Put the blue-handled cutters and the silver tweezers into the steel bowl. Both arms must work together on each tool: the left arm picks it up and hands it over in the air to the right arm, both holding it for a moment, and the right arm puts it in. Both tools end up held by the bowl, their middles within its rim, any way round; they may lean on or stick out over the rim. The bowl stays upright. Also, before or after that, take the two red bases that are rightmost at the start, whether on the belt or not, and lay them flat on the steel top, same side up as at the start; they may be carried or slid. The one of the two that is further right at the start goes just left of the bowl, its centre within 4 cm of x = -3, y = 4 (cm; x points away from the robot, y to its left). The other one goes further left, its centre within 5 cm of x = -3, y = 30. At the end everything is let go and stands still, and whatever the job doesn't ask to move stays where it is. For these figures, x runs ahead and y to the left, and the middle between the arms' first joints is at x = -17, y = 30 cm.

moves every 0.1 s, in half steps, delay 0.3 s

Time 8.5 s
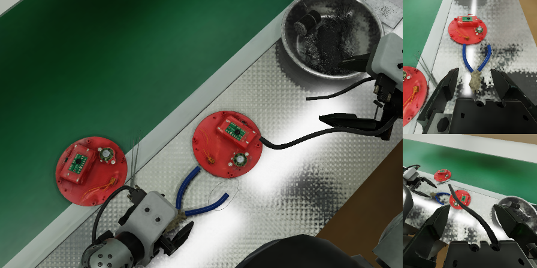C571 R549631312425559530540504591082e593627267 L496674278553564555573498432060e484645208

L501520499
L500522497
L501522496
L503518497
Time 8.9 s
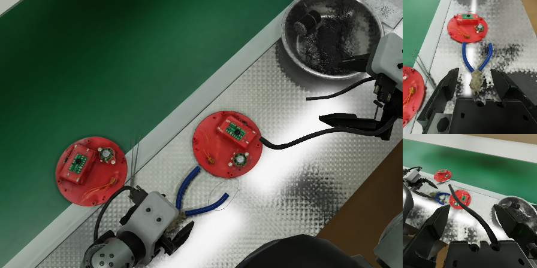C571 R549631312425559530540504591082e593627267 L496675278553564555573498432060e484645208

L503516497
L503518497
L501516496
L503518497
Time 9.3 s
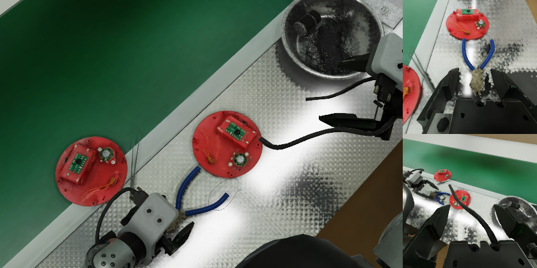C571 R549631312425559530540504591082e593627267 L495678278553564555573498432060e485645208

L501520496
L501518496
L503516497
L501522496
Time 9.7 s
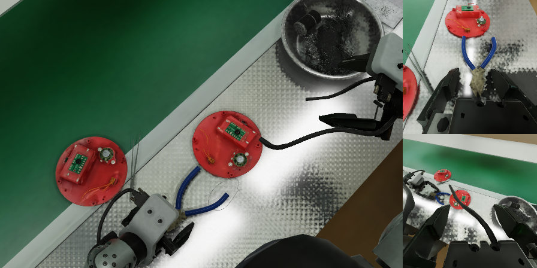C571 R549631312425559530540504591082e593627267 L495680278553564555573498432060e485646208

L500500500500500500500
L500500500
hold
hold
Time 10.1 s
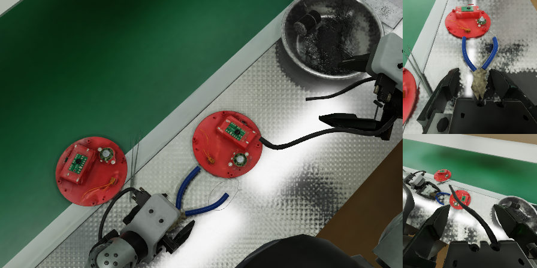C571 R549631312425559530540504591082e593627267 L496681279554563556572500431060e485646208

hold
L501504499
L501504499500500500460
L501504499500500500460
L501504499500500500460
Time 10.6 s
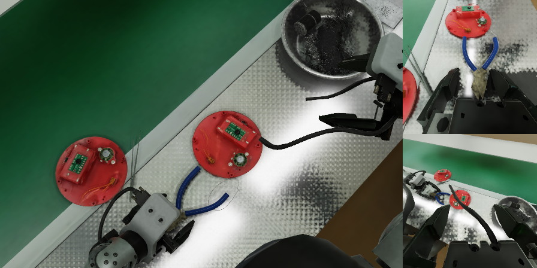C571 R549631312425559530540504591082e593627267 L496681279553563556573500431060e485646208

L500504497500500500473
L500504497500500500478
L500504497500500500478
L500504497499500499478
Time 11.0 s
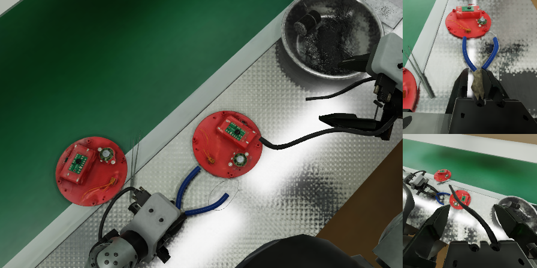C571 R549631312425559530540504591082e593627267 L496681279553563556573500431023e485646208

L500496497
L500488497
L499472499
L500456500
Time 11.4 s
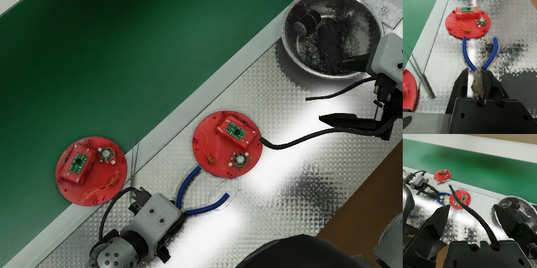C571 R549631312425559530540504591082e593627267 L496681279553563557572501431023e485646208

L499462504
L497476506
L497488506
L497488506
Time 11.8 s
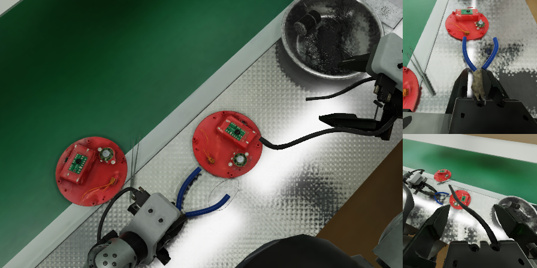C571 R549631312425559530540504591082e593627267 L496679278553564555573498431023e485645208

L497488506
L497488506
L499492504
L499496501
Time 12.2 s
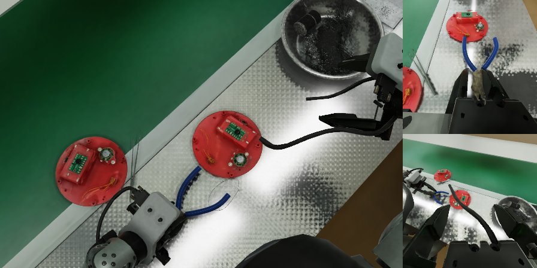C571 R549631312425559530540504591082e593627267 L496677278553564556573499432023e485645208

hold
hold
hold
hold
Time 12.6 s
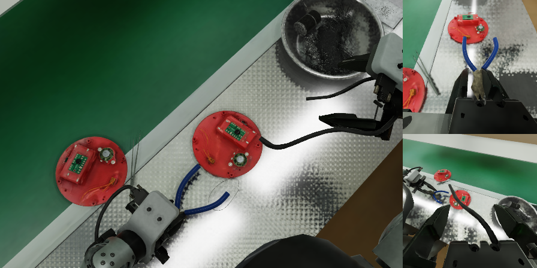C571 R549631312425559530540504591082e593627267 L496676279553563556573500431023e484645208

R496506499501494496500 L504488504
R493512499501490493500 L508478509500502500490
R486520497503482489500 L514476514500504500490
R484524498504478484500 L518482516499506499490
R484528498506476483500e520472503 L520488517497506500490
R484528498506476483500e521468504 L521492519497506500490
R477528494503474489500 L521496519497506500490
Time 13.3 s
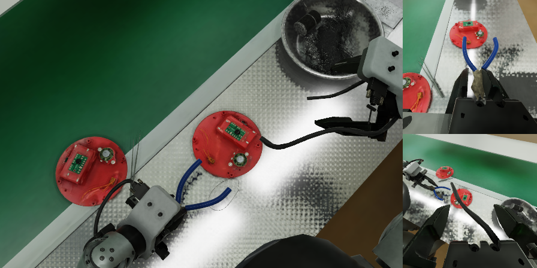C571 R547633312425561525533502594082e594626267 L496672281554563556571501430023e483645210

R476524496504474490500 L520500517499506499490
R479526496504476487500 L521502519499506499490
R482526498506476486500 L521502519499508499490
R483528500506478486500e504478518 L521502521500508500490
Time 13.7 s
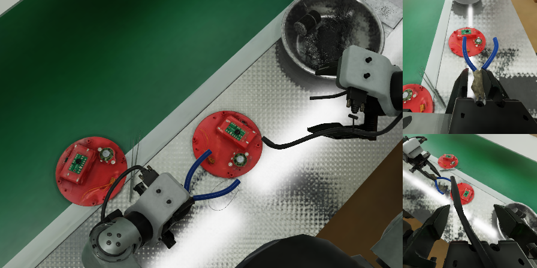C571 R545637311428568518521497598082e596623268 L499669284556563554569501427023e483644214

R483528500506478489500e503478520 L521504521500508500490
R482526498504476490500 L524504521500508500490
R479526496503476492500 L521504521501508501490
R482526498504478490500 L521504521503508500490
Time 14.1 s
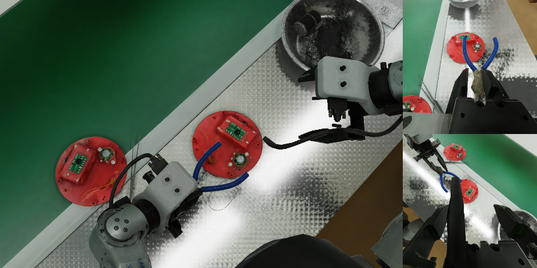C571 R541643311433574508504493600082e596620272 L503669288559562552565501424023e484644219

R483526500506478489500 L521504521503508500490
R483526500506478489500 L522502523501508499490
R483526500506478489500 L522502523501510499490
R483526500506478492500 L522502523503510500490
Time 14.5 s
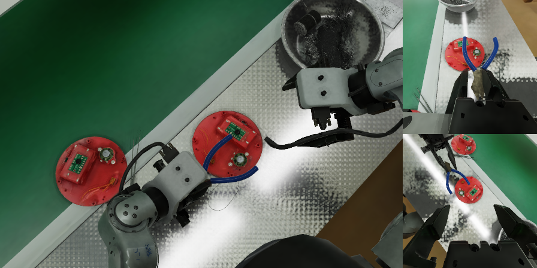C571 R538647310436577500491493599082e596618275 L507669291562561550562502421023e484643222

R482526501506478492500 L522502523504510499490
R482526501506478492500 L525500523504510499490
R483526500506480492500 L525500523504510496490
R484526501506480492500 L525498523504510496490
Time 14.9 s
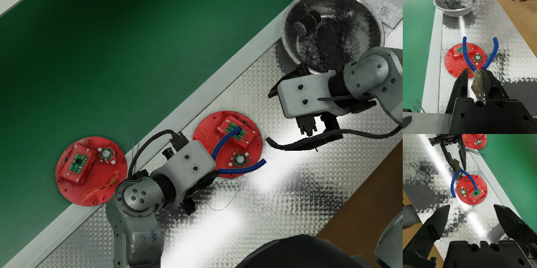C571 R534652309442581492475492597082e593617280 L510669296564560547557504418023e486641228

R484526501504480493500 L524498521504510496490
R490516501503486494500 L518500513503506497490
R493512501501490496500 L517496511503506497490
R494508503503490497500 L520492514504506499490
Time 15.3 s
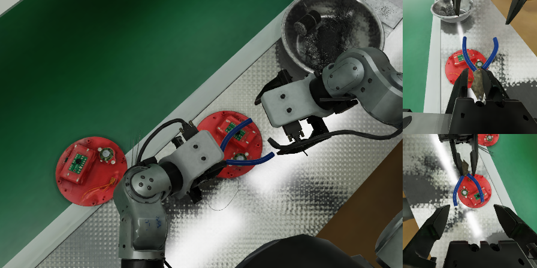C571 R530657308447584486463491592082e590617284 L514668300568558545552506415023e487640232

R494504506504492499500 L521492513503506497490
R497500506504496499500 L517490509
R497496506 L514486506
R497494506 L517482506
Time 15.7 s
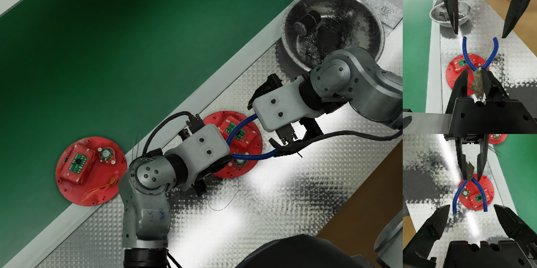C571 R529660308450585483457492590082e588618286 L516668302570557544549507413023e488638234

R497494506 L517482506
R497494506 L516482504
R497494506 L513484504
R499496504 L513486504
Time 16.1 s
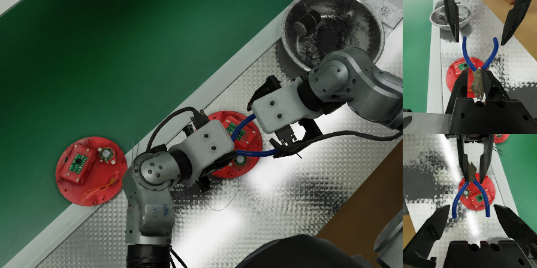C571 R529660308451585483456493589082e588618286 L518666303570556544549507413023e488638235

R499496504 L513488504
L511490503
L510490501
L510490501
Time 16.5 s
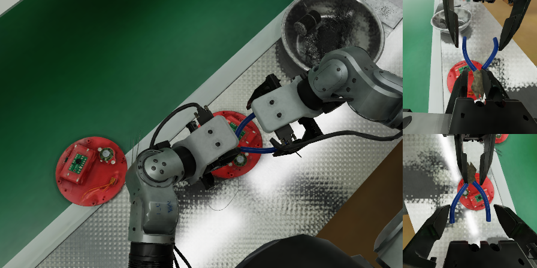C571 R528660308451585484456491589082e588617286 L519664304570556544549507413023e489638236

L511490503
L510490504
L508490503
L508490503
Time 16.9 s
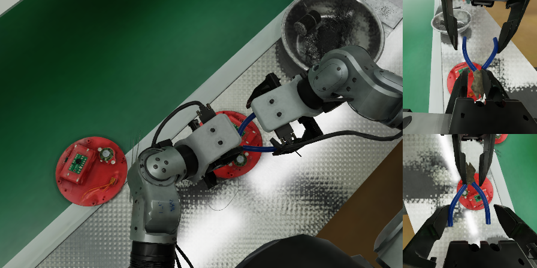C571 R528660308450585484456491589082e588617286 L520663304570556544549507413023e489637237

L510490501
L511490503
L511490503
L508490503
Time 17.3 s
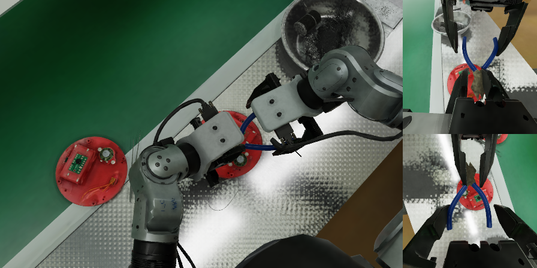C571 R528660308450585484455491589082e588617286 L521661304571556544549507413023e489637237

L507492501
L507496501
L506496503
L504498501
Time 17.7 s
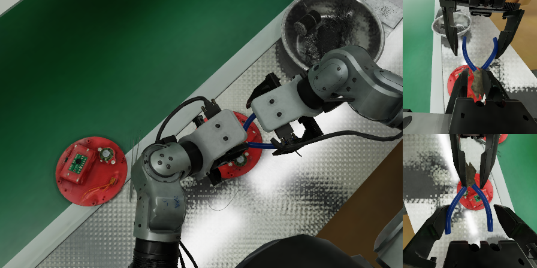C571 R528660308450585484455491589082e588617286 L522660304571556544549507413023e489637238

L504500501
hold
hold
hold
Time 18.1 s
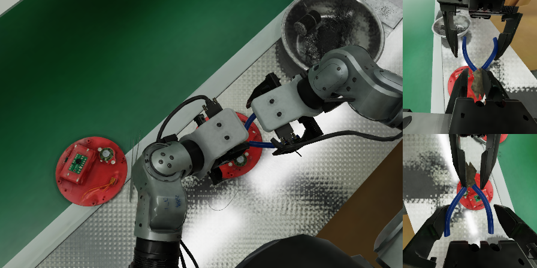C571 R528660308450585484455491589082e588617286 L522659305571555544548507413023e489637238

hold
R500500500500500500460
R500500500500500500460
R500500500500500500460
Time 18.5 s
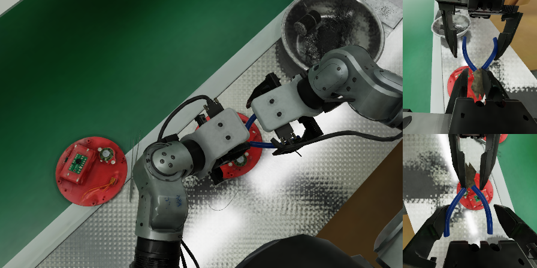C571 R528660308450585484455491589082e588617286 L523659305571556543548507413023e490637238

R499500499500500500460
R499500499500500500460
R499500499500500500460
hold
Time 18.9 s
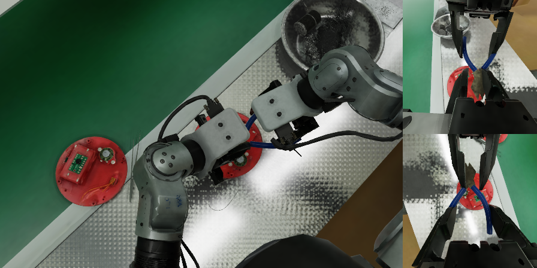C571 R528660309450585484456491589056e588617286 L523660305571556543548507413023e490637238

hold
hold
hold
L500500500500500500530
L500500500500500500530
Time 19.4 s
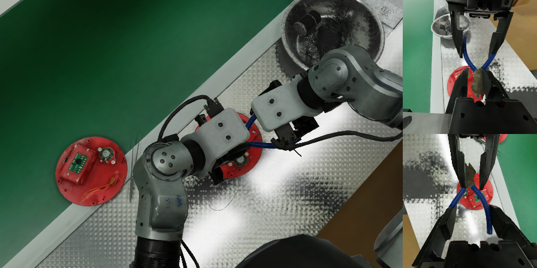C571 R528660309450585484456491589056e588617286 L523660305571556543548507413023e490637238

L500500500501500501524
L500500500500500500506
hold
hold
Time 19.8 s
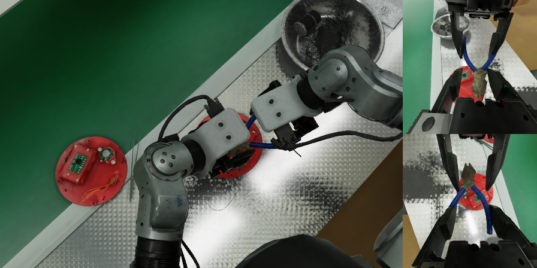C571 R528660308450585484455491589056e588617286 L523659305571556543548507413049e490637238

hold
L494496497
L489492494
R504500504500504500490 L480488491500498500500
R510500510500510500490 L473488490500496500500
R514500517499516501490 L470490490501494499500
R515500524500522503490 L469494491501492499500
